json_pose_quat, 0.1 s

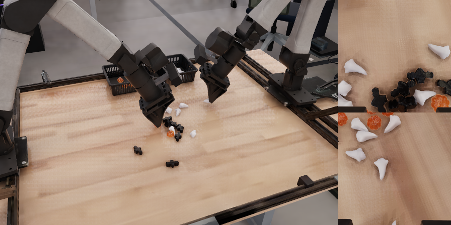R 57 -187 26, 20 50 -84, 93 -36 0, 16. L 8 28 18, -10 -51 -85, -98 18 1, 19. Camera -727 264 595, 77 -29 -57, -35 -94 0
{"right": {"position": [0.057, -0.187, 0.026], "rotation": [0.159, -0.793, -0.541, -0.232], "gripper": 0.016}, "left": {"position": [0.008, 0.028, 0.018], "rotation": [0.211, 0.617, -0.739, 0.170], "gripper": 0.019}}

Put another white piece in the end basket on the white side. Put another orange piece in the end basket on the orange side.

{"right": {"position": [0.068, -0.184, 0.092], "rotation": [0.167, -0.786, -0.549, -0.232], "gripper": 0.000}, "left": {"position": [0.009, 0.021, 0.056], "rotation": [0.221, 0.609, -0.739, 0.185], "gripper": 0.000}}
